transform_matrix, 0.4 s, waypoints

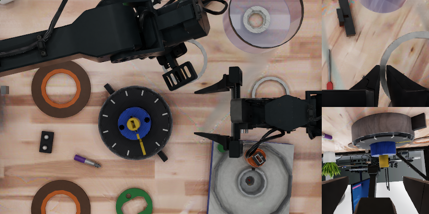R -7 -79 129, -2 94 -35, -100 1 7, 80. L 134 -22 173, 15 -35 -92, -90 -44 2, 6. Camera 4 6 856, 0 0 -100, 1 -100 0
right matrix: -0.070 -0.997 -0.017 -0.007 -0.351 0.009 0.936 -0.079 -0.934 0.071 -0.350 0.129; gripper: 0.080
left matrix: 0.416 -0.897 0.149 0.134 -0.826 -0.441 -0.351 -0.022 0.380 0.023 -0.925 0.173; gripper: 0.006

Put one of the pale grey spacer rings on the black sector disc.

right matrix: -0.068 -0.998 -0.015 -0.006 -0.352 0.010 0.936 -0.079 -0.933 0.069 -0.352 0.128
left matrix: -0.186 -0.982 0.005 0.054 -0.880 0.165 -0.445 0.018 0.436 -0.087 -0.896 0.233; gripper: 0.000
